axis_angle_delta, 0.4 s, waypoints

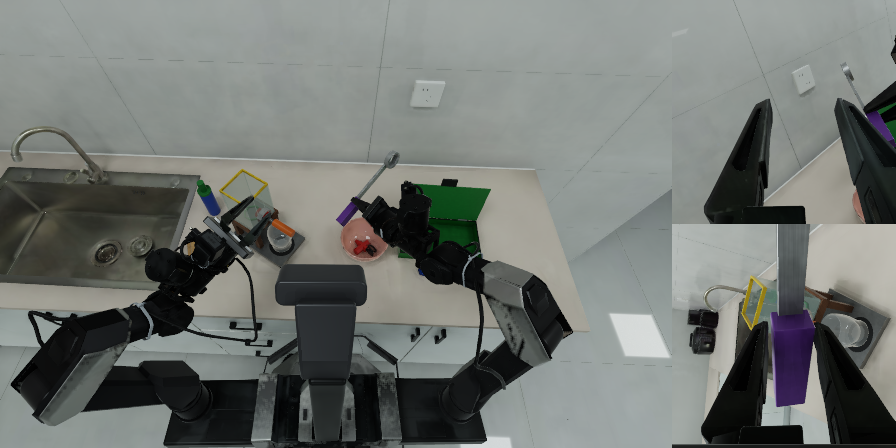R 365 -72 320, 73 61 -30, 4 -48 -88, 24. L 272 133 432, 66 -68 33, -59 -74 -34, 39. Camera -95 -14 981, 52 -1 -85, 0 -100 1

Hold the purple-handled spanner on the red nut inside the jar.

right position: -1.5 5.3 3.4; rotation: 0.94 0.34 0.04 25.3; gripper: 0.0
left position: -0.1 -0.1 0.0; rotation: -0.19 0.30 -0.94 0.5; gripper: 4.0
